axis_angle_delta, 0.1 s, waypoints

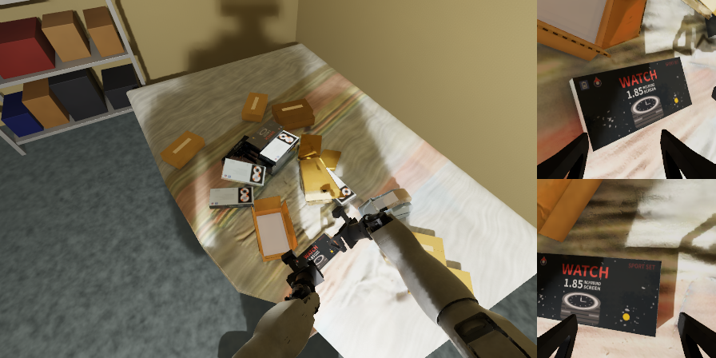R 589 -196 113, 20 47 -86, 72 -67 -20, 77. L 468 -71 120, 66 -16 -74, 36 -80 49, 55. Base. Camera 159 58 1045, 60 0 -80, 0 -100 0

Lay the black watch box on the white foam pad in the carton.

right position: -0.2 0.2 -2.8; rotation: -0.12 0.55 -0.83 0.3; gripper: 7.7
left position: 0.5 1.1 -2.9; rotation: 0.13 0.40 0.91 0.3; gripper: 5.6
base: 0.0 0.1 0.0
